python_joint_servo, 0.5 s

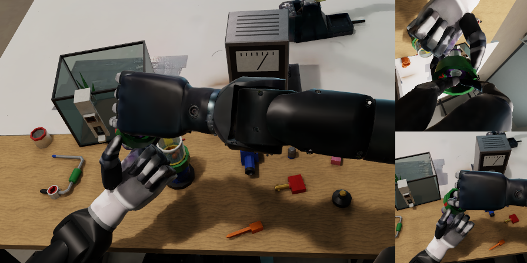R joints -78 -45 71 -28 -44 -2 4, 364 43 277, 34 58 -74, -34 81 48, 0, tips -19 84 178, -21 115 185, -26 87 129, -44 91 126, -64 96 121. L joints -12 13 -33 -20 -93 2 2, 358 37 266, 17 -13 98, 81 -55 -21, 61, tips 9 84 159, 9 169 163, 19 114 109, 37 109 105, 54 114 103. Camera 12 -189 710, 60 23 -76, 19 -97 -14
right.servo_j([-1.366, -0.783, 1.233, -0.489, -0.764, -0.036, 0.071])
right.gripper.move(0.000)
right.move_thumb(-0.019, 0.084, 0.178)
right.move_index(-0.021, 0.115, 0.185)
right.move_middle(-0.026, 0.087, 0.129)
right.move_ring(-0.044, 0.091, 0.126)
right.move_little(-0.064, 0.096, 0.121)
left.servo_j([-0.213, 0.220, -0.568, -0.346, -1.615, 0.031, 0.028])
left.gripper.move(0.061)
left.move_thumb(0.009, 0.084, 0.159)
left.move_index(0.009, 0.169, 0.163)
left.move_middle(0.019, 0.114, 0.109)
left.move_ring(0.037, 0.109, 0.105)
left.move_little(0.054, 0.114, 0.103)

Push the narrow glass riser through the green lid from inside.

right.servo_j([-1.427, -0.867, 1.193, -0.518, -0.680, -0.077, 0.075])
left.servo_j([-0.207, 0.214, -0.563, -0.347, -1.605, 0.019, 0.038])
left.gripper.move(0.017)
left.move_ring(0.036, 0.109, 0.105)
